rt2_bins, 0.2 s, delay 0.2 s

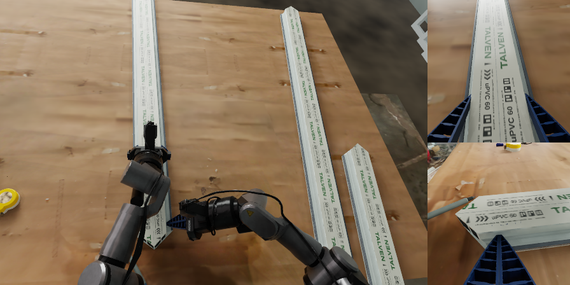R 419 179 36, 3 84 -55, 100 -4 0, 0. L 694 246 42, 78 2 -62, 1 -100 -3, 79. Camera 145 203 941, 53 -18 -83, -9 -98 15

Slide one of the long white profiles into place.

0 128 128 127 126 129 127 255 128 134 127 130 130 125 161
